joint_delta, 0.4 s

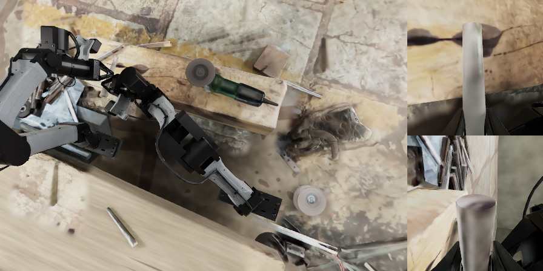R joints 63 136 88 29 -31 -98, 205 288 95, -9 96 -27, -1 28 96, 25. L joints 15 72 46 -50 26 3, 248 301 99, 31 -37 -88, 9 -91 41, 18. Camera 93 -202 872, 7 14 -99, 34 -93 -10

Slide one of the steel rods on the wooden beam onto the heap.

R496482476503495495520 L534522512486507542482
